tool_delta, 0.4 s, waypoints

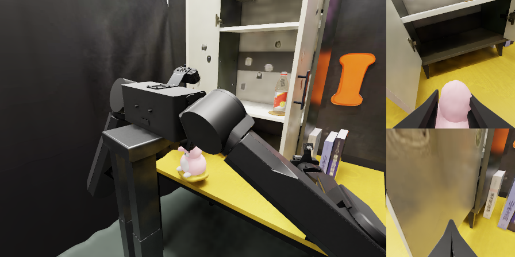R 417 413 780, 5 1 100, 100 0 -5, 0. L 22 409 966, 75 21 63, 60 18 -78, 35. Base. Camera 663, 0 34 94, 100 0 0

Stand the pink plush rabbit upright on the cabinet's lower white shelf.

R502501504500501500500 L547514529500501499472 B500500500
